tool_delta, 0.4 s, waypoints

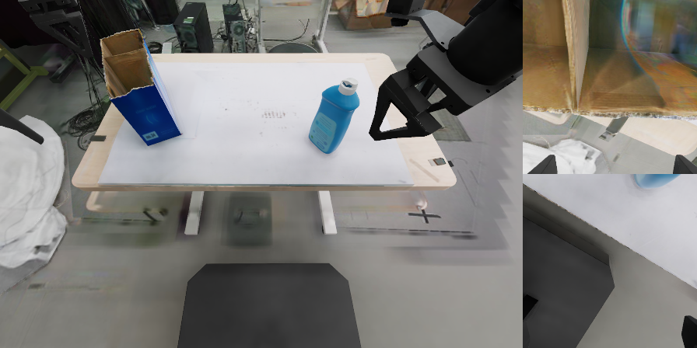R 186 194 196, -11 98 17, 85 0 53, 83. L -367 222 439, 1 100 0, 48 0 -88, 62. Base. Camera 434, 0 87 50, 100 0 0

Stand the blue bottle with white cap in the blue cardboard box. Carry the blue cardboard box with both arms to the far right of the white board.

R500500500500500500501 L500500500500500500499 B519501500
